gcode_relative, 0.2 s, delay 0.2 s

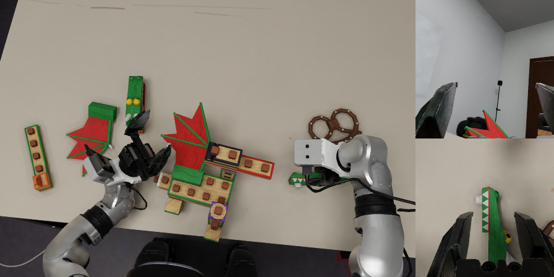R 307 -225 98, 1 35 -94, 100 3 2, 41. L 321 84 232, 48 -48 73, -80 -58 14, 77. Camera 99 -30 919, 30 3 -95, 9 -100 0

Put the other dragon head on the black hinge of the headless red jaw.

T1 G91 G1 X-0.7 Y0.6 Z-1.8 A0.0 B-0.1 C-0.2 S40.1
T2 G91 G1 X0.0 Y0.9 Z-0.3 A0.1 B0.0 C-0.1 S77.2
